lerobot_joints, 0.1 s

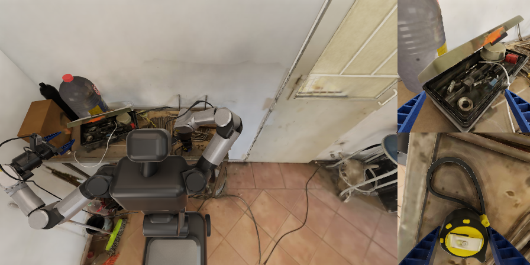R joints 45 -153 -65 -128 65 -60 56, 278 -143 24, 1 0 -100, 95 31 1, 58. L joints 42 57 75 -89 -39 -81 -26, 245 516 215, 85 -46 -24, -47 -88 0, 102. Camera -267 -208 1029, 55 -1 -84, -2 -100 0
{"right_j1.pos": 45.3, "right_j2.pos": -152.6, "right_j3.pos": -65.3, "right_j4.pos": -127.7, "right_j5.pos": 65.2, "right_j6.pos": -60.4, "right_j7.pos": 55.8, "right_grip.pos": 56, "left_j1.pos": 42.1, "left_j2.pos": 57.2, "left_j3.pos": 75.1, "left_j4.pos": -89.0, "left_j5.pos": -39.2, "left_j6.pos": -81.0, "left_j7.pos": -25.9, "left_grip.pos": 100}

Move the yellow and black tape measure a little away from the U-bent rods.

{"right_j1.pos": 45.5, "right_j2.pos": -152.4, "right_j3.pos": -65.1, "right_j4.pos": -127.7, "right_j5.pos": 65.0, "right_j6.pos": -60.5, "right_j7.pos": 55.2, "right_grip.pos": 16, "left_j1.pos": 42.1, "left_j2.pos": 57.2, "left_j3.pos": 75.1, "left_j4.pos": -89.0, "left_j5.pos": -39.2, "left_j6.pos": -81.0, "left_j7.pos": -25.9, "left_grip.pos": 100}
